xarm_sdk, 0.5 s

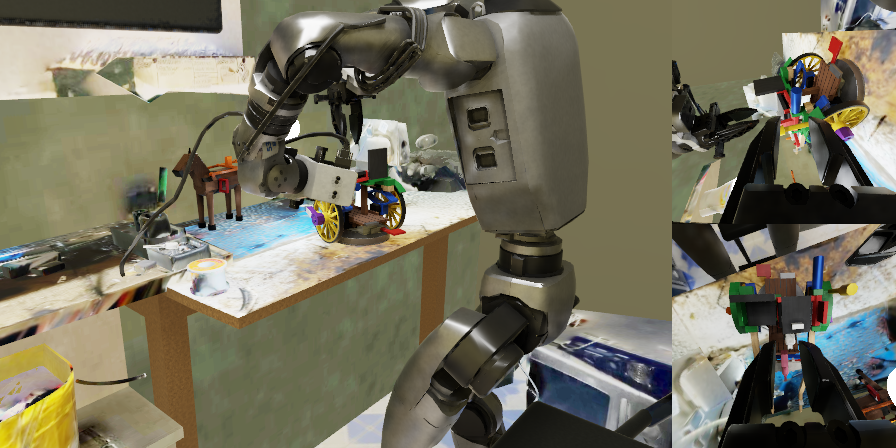R 254 28 170, -21 7 -97, 31 95 0, 20. L 195 131 120, 12 -96 -24, 6 25 -97, 26. Camera -363 749 302, 64 -71 -29, -74 -67 0
right.set_servo_cartesian([254.2, 27.7, 170.5, 179.8, -13.1, 162.1])
right.set_gripper_position(212)
left.set_servo_cartesian([194.9, 131.1, 119.9, -104.2, 5.0, -173.9])
left.set_gripper_position(269)

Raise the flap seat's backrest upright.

right.set_servo_cartesian([257.4, 37.9, 169.3, 181.0, -10.3, 163.3])
right.set_gripper_position(218)
left.set_servo_cartesian([190.4, 133.6, 115.7, -104.5, 3.6, -173.5])
left.set_gripper_position(272)
